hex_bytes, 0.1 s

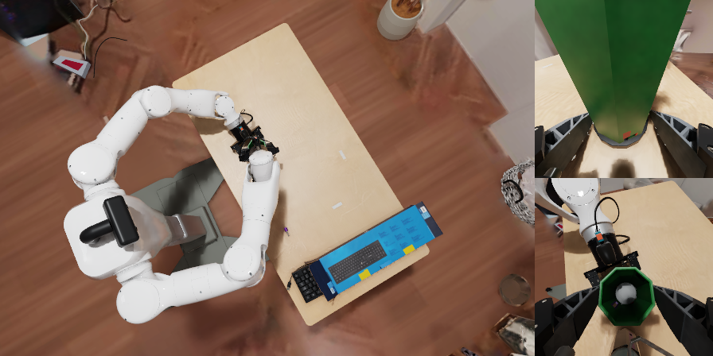R -38 1277 294, -11 86 49, 97 -1 24, 68. L -41 1398 296, 55 45 -71, -79 0 -61, 81. Camera 1407, 0 99 14, 100 0 0

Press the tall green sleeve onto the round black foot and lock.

8197FB8027FF80D7F75A88037FD7EA800800800000
